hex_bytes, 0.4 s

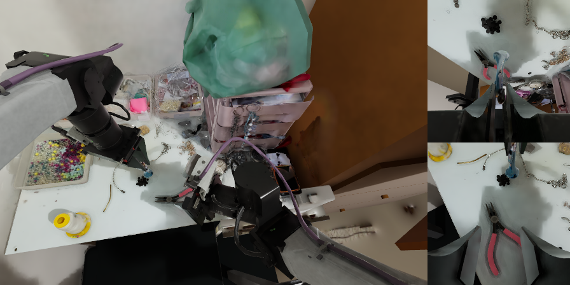R -31 494 129, -88 35 33, 36 5 93, 50. L -130 465 187, 16 98 -8, 34 2 94, 13. Camera 564, 7 88 47, 100 -8 0

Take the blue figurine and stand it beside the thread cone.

7A97FB8E98458C17E36C87A479C7E97E87F87EDFFF
